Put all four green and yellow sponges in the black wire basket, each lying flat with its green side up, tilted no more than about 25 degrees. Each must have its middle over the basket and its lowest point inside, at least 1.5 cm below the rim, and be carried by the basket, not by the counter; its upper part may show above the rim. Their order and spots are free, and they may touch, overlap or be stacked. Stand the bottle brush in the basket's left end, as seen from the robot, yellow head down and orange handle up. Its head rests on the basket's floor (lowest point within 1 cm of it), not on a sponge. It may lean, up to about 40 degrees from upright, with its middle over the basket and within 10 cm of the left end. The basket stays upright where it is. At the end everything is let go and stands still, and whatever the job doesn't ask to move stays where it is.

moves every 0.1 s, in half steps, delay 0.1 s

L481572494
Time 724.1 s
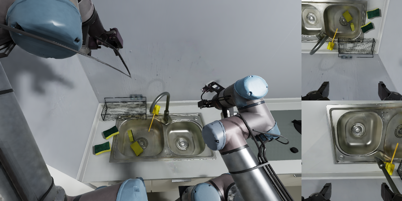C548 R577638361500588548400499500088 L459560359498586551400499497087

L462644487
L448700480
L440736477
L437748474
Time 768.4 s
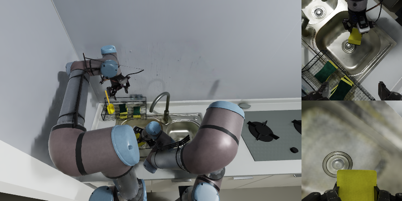C548 R478733358463590521420480444056 L452659398508598484429494430088

R518256510572522573490 L625402369407502449500
R510254508573522571490 L608410389409500452500
R501254509576522568490 L582428416420496462500
R494256511579520567490 L561442439433496468500
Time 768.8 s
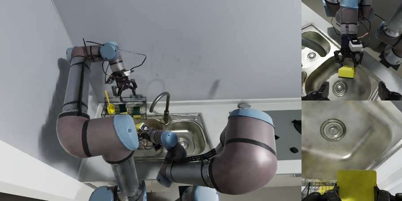C548 R480705360442564550422473443056 L468648381528581448426484435088

R488268515580518563490 L547456455450496479500
R485282518581516559490 L538464464465496486500
R487316519569512547490 L525476477477498492500
R488348521553510535490 L516484484487498495500
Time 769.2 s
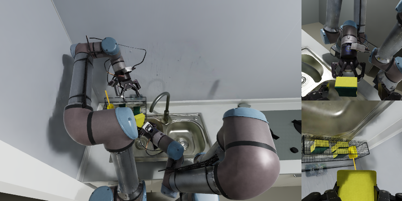C548 R478680362434532568425473440056 L474642375536565433425477438088

R492384518535506522490 L509492492492498497500
R492414516520504511490 L505496498
R494442513511502506490
R497462509
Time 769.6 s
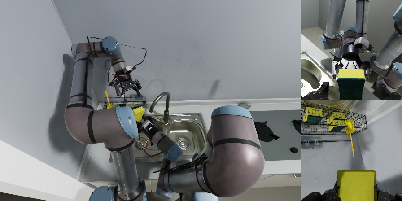C548 R477662364434507575426475437056 L476640373538560430425475439088

R496478505
R497488501
R497494501
R498496499
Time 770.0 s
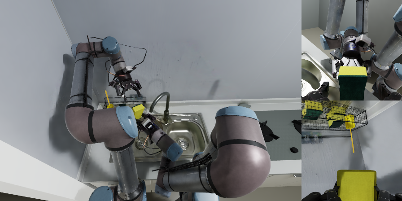C548 R477658365435505575426476437056 L476640373538560429425475439088

hold
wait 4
L517536463502502501500
L533574427504504499500
L539576418
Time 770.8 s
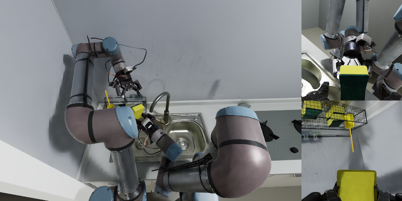C548 R476658365434505575426476437056 L476641373538560429425475439088

L537568422502502501500
L528548442500500500494
L520530460500500500494
L513518475500500500460
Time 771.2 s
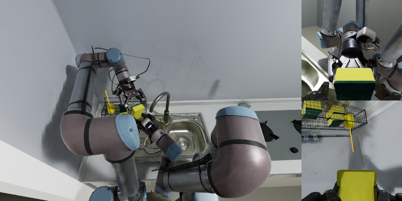C548 R476658365435505575426476437056 L481650364537561430424476439088

L509510486500500500460
L505504491500500500460
L504502495500500500460
L501500496500500500460
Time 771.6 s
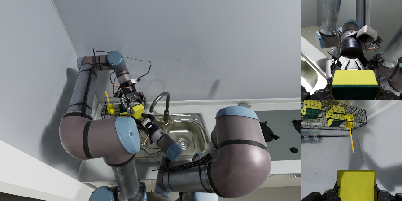C548 R476658365435505575426476437056 L482652362537560430424476439065

L501498496500500500460
R500498500500500500532 L501498498500500500460
R500498500500500500532 L501498498500500500460
R500498500500500500532 L501498498500500500460
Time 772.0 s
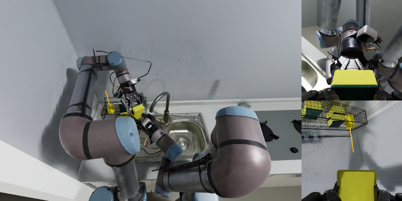C548 R477658365435505575426476437056 L482652362537561430424476439056

R500498500500500500532
R534496461500500500530
R567492421500500500514
R578492419 L491534537526508505490
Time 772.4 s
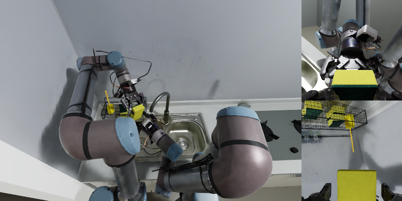C548 R478658364435505575426476437088 L482651361537561430424476439056

R580490432 L483568574550518509490
R583486480495502496500 L471608623574530517490
R586480521493504496500 L461636662590540522490
R605480570490510492500 L457646682595546524490
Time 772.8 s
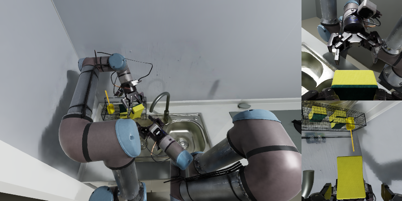C548 R487656356435506576426476438088 L480658369531573439421483441056

R624480608488514492500 L454648691597550527490
R641498612489520494500 L455644687597552527490
R653516603493522496500 L456638679595552526490
R674538591498526499500 L459632663595552526490
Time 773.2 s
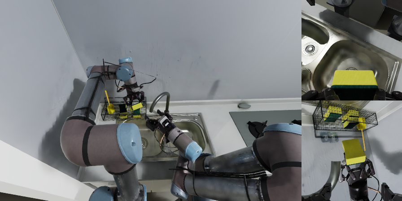C548 R498654365438510578422476442088 L475675388515592464413495451056

R688556579501530503500 L461624650593552525490
R668552577503524503500 L467614628588550526490
R645546577503516503500 L471606610585548525490
R608530569501510503500 L477594585569538521490
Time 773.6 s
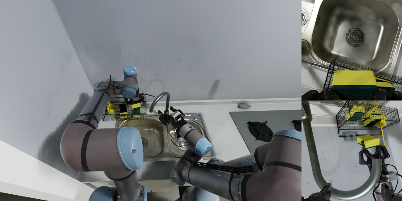C548 R521659377448511585416475452088 L470693409500600505404501473056

R577518564 L482584566556532517490
R550510545 L490572543537522510490
R530506529 L493568527523514508490
R516504516 L495550515513508505490
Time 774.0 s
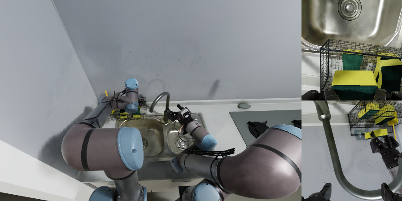C548 R532662385451510586415474455088 L468703418495595530401499487056

R508502509 L495534509508504503490
R503500503 L496520505
L497512503
L497508501
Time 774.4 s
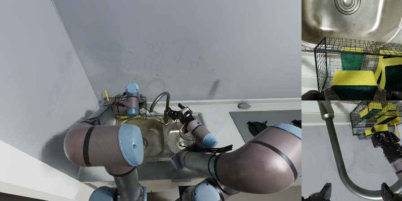C548 R533663386451510587415474455088 L468707420495594535401498490056

L497506501
L497504501
hold
hold
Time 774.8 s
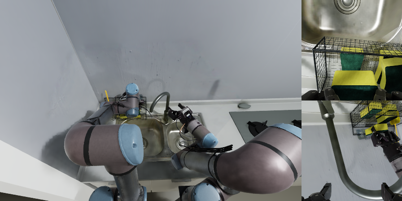C548 R534662386451510587415474455088 L468708420495594535401498490056

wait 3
L507536504502500494490
L511576510506498487490
L512592508506500489490
L509598505504500493490
L504576501
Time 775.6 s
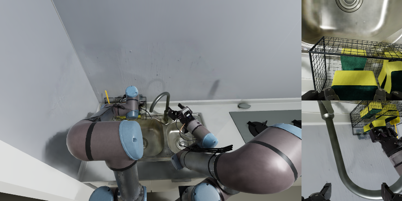C548 R533662386451510587415474455088 L468715421497593536401501490056

L503556499
L501534498500500500524
L503518499500500500524
L503510499500500500524
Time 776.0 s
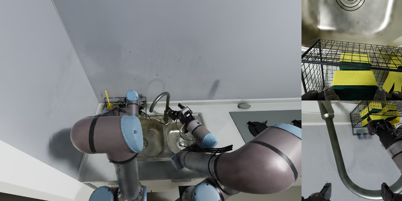C548 R533662386451510587415474455088 L468722421498593537401502490056

L503504499500500500524
L501502498500500500524
L503502499500500500508
hold
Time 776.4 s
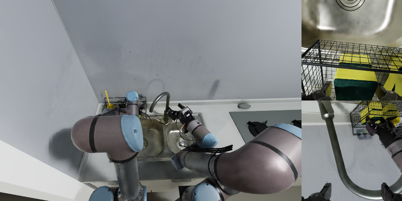C548 R533662386451510587415474455088 L468723421498593537401502490080

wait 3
L499438485
L500376468
L500352451
L501350441
L502358414
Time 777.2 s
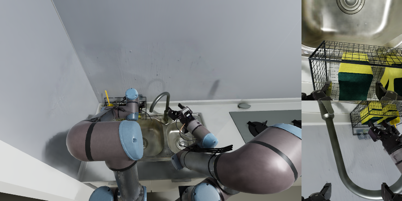C548 R533662386451510587415474455088 L469713418498593537401502490080

L501364392
L501384386500500500508
L500400388500500500508
L499424409500500500508
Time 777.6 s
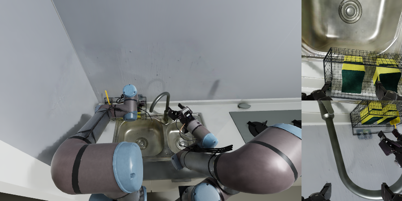C548 R533662386451510587415474455088 L469699408498593537401502490080

L500442426500500500508
L500462451
L500476470
L499486485
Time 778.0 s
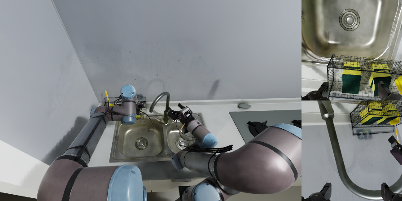C548 R533663386451510587415474455088 L469690397498593537401502490087

L499492491
L499496497
hold
hold
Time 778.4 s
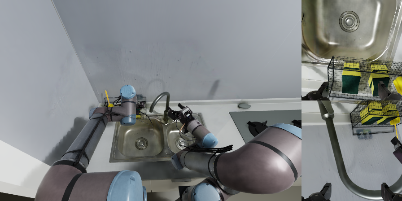C548 R533663386451510587415474455088 L469688395498593537401502490087

hold
hold
hold
hold
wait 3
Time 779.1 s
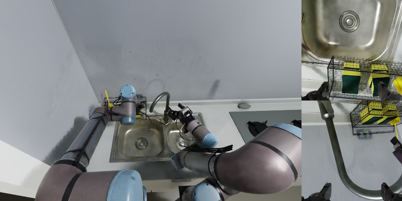C548 R533662386451510587415474455088 L469688396498593537401502490087

hold
hold
hold
hold
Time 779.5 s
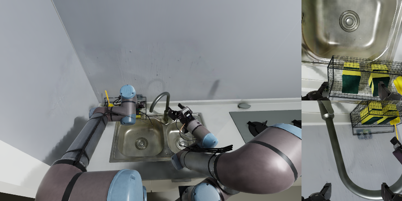C548 R533662386451510587415474455088 L469688396498593537401502490087

hold
hold
hold
hold
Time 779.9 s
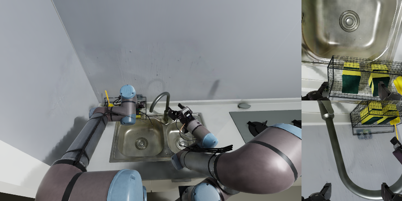C548 R533662386451510587415474455088 L469688396498593537401502490087

hold
hold
hold
hold
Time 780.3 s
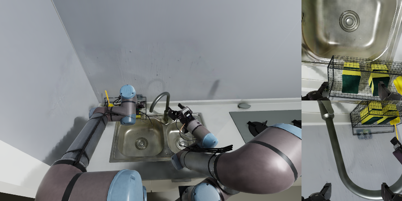C548 R533662386451510587415474455088 L469688396498593537401502490087

done
